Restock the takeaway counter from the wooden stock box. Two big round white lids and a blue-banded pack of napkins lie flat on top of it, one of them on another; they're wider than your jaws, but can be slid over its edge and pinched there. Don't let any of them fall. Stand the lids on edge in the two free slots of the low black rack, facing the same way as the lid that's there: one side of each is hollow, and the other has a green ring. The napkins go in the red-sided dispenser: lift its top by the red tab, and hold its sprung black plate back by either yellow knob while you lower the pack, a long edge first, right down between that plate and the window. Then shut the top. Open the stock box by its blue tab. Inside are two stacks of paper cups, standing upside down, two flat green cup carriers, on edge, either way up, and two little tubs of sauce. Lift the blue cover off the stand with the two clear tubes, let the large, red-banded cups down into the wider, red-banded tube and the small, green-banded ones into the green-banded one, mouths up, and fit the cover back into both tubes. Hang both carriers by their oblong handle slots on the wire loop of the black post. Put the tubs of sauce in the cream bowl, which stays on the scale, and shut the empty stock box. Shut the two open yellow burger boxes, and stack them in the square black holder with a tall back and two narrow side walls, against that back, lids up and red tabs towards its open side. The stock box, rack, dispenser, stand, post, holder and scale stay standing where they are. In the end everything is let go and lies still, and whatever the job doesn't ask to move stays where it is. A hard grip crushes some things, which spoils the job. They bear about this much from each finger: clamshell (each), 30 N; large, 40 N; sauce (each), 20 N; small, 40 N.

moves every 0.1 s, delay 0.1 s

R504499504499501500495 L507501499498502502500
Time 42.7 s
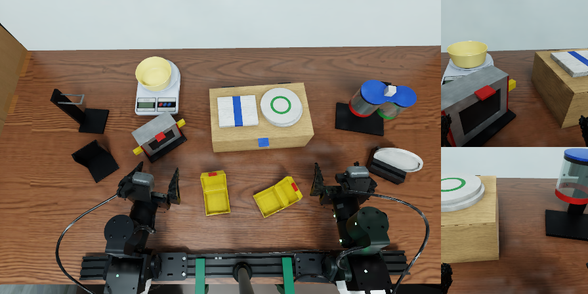C570 R572663298503522597600492499090 L459658297521511597598496479090

R507497507497501501495 L514502499496504504500
R515493516493502501494 L529503497491507508500
R519482524492501502494 L538498496488508512500
R525468536492501503494 L545494496486509516500
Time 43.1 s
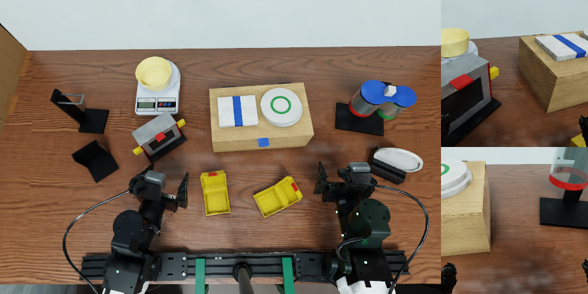C570 R577667300507532594600493495082 L468662295531522592595498469090

R528464543491500503494 L546494499486508518500
R532462549489500503494 L549495500485508518500
R536461552487501503494 L553495499485508518500
R537462553486501503494 L560494499484510517500
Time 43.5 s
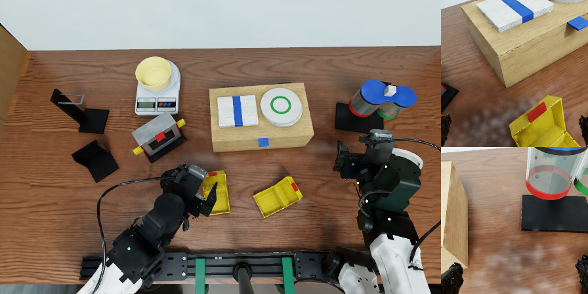C570 R588661313510551585599497490074 L487665292539551577586510450090

R539460554488502502494 L565492499483512515500
R538462551489502502494 L569494498481513515500
R538465549489503501494 L574493496481515514500
R536467545490503501494 L575495494480516512500
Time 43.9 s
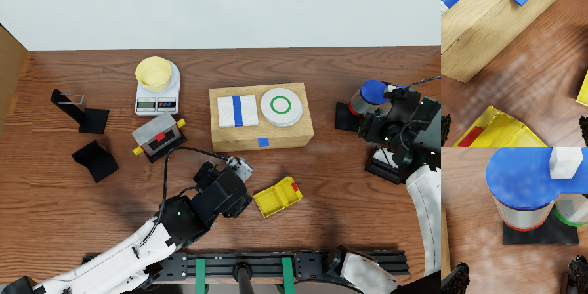C570 R600654329510570571599501485065 L507668290532577555573517434090

R536469543491503500494 L574496492480516511500
R531474533495503499494 L568497491481516510500
R525478526497502498494 L566497491482516509500
R515485514499501498494 L560498491483515507500
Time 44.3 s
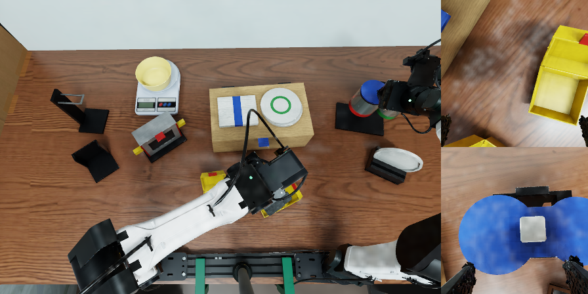C570 R609648340509580560598503482056 L528669288521593529559512420090

R511487510502501497494 L557498491484515506500
R507491504502501497494 L546504491486513506500
R507491504502501498494 L538509492489511505500
R506491504 L525513493492508503500
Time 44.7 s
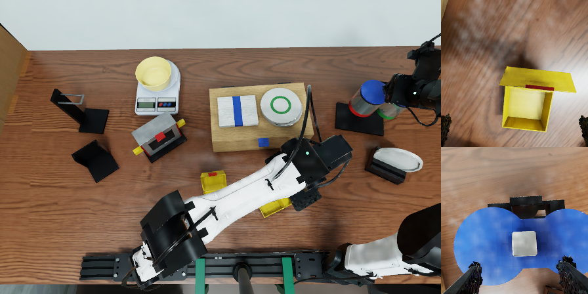C570 R611647342509580559598502482048 L544670287512599511548504412090

R506491504 L515513494495505502500
R505493503 L509507495497503501500
R504496502 L507501496
R502499501 L507499496
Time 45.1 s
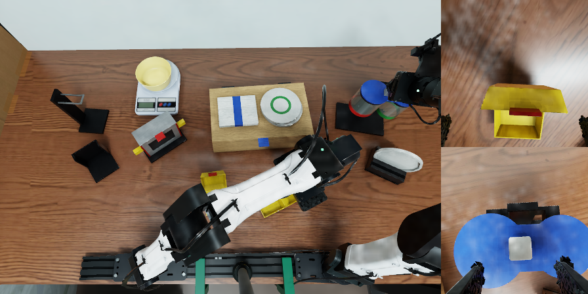C570 R612645343510579560598501481046 L547675286508600505545501411090

L506499496
L505500496
L506500496
L505500497
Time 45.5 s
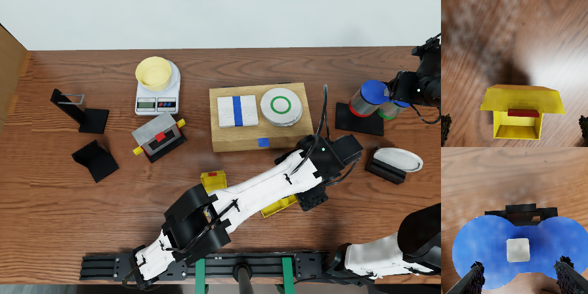C570 R612645343511579560598501481046 L548674286509599505544501410090

L503501498
hold
hold
hold
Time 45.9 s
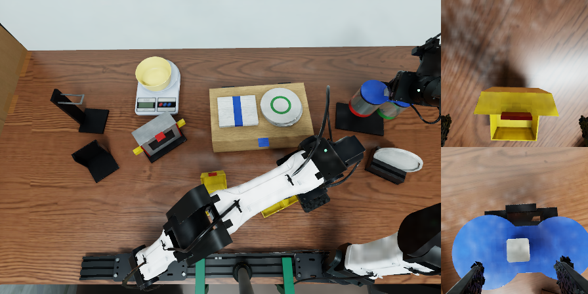C570 R612645343511579560598501481046 L549674286509599504543500410090

R500504502 L499502500
R500507503500499500500 L498504499
R500515506 L496509498499501502500
R499522507 L494514497498501504500
R498528506 L493520496497501506500
R497531503496499501500 L491525495496501507500
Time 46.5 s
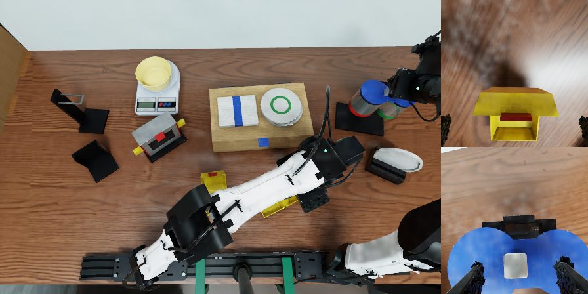C570 R614646347512577563598500481046 L548675285508600504543500410090

R496525501496499501500 L492521496497500506500
R496520500497499501500 L491518496497500505500
R495516500 L492515496498500505500
R495516499 L491516496498500505500
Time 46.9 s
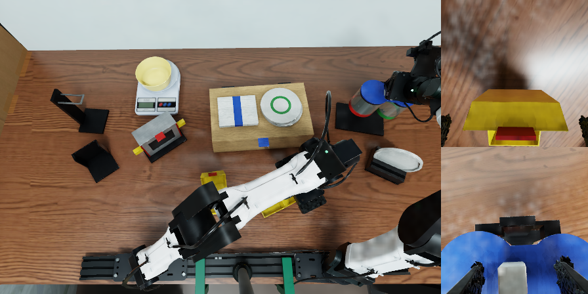C570 R614651348512578562598500481046 L548680285504600501542500409090

R495517499497499501500 L492516497498500505500
R495516498497499501500 L491516497498500505500
R495515498497499501500 L492516497498500505500
R495514497497499501500 L492514497498500504500
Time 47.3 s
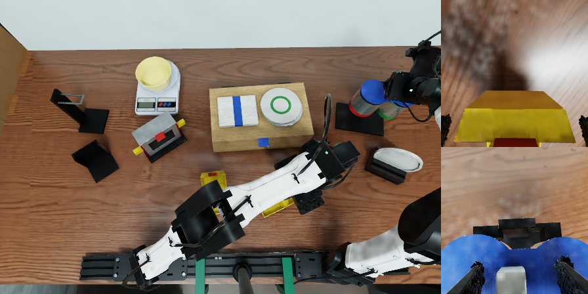C570 R615652349512578562598500481046 L547683284501600500542499409090

R495513497 L492512498498500504500
R495512497 L493509498499499503500
R494512497 L494508498
R496510497 L493507498
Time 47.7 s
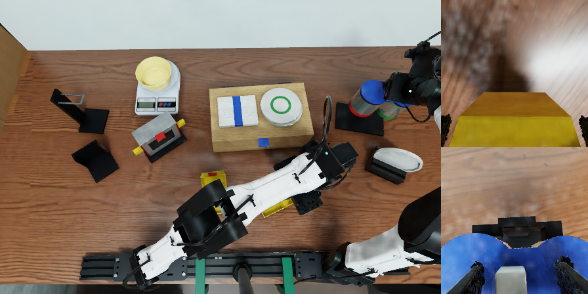C570 R615653348512578561598500481046 L546685284500600499542499409090

R496506499499500501495 L494507498
R497503500500500501495 L496504500
R497501501500500500494
R498500500500500500494
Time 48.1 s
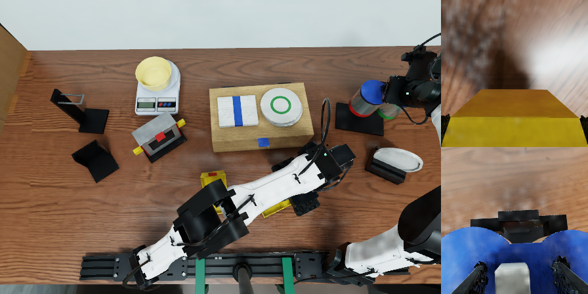C570 R614655348511579560598500482041 L545687283497600498542499409090

R499499500500500500494 L500499502
R500499500500500501494 L500498502
R500499500500500501494 L500498501
R500499500500501500494 L500498501
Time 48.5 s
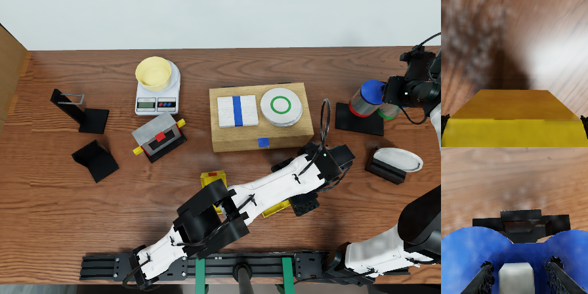C570 R613655348511579560598500482032 L545687283497600498542499409090

R501499500500501500494 L500498501
R501499500500500500494 L500498501
R500499500500500500494 L500498501
R500499500500500500494 L500498501
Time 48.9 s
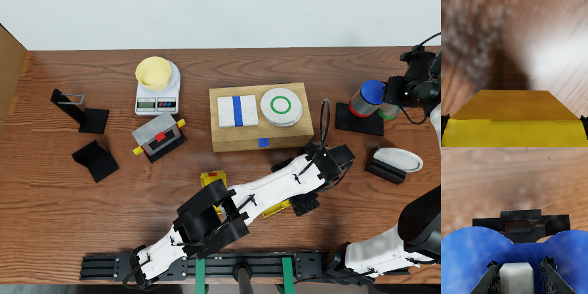C570 R614655348511579560598500482023 L545687283497600498543499410090

R501499500500500500494
R501499500500501500494 L500498501
R501499500500500500495
R501499500500500500495
